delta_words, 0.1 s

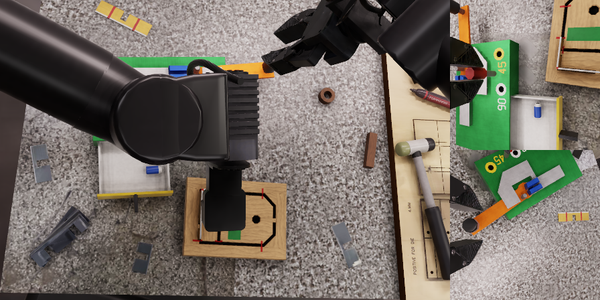R 213 742 342, -31 94 16, 46 0 89, 40. L 98 763 244, -2 94 33, -100 0 -7, 17. Camera 866, 17 96 24, 98 -18 0

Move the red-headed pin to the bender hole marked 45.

R right 0 tipaway 0 open 1 L right 20 up 4 away 3 tipaway 0 close 13
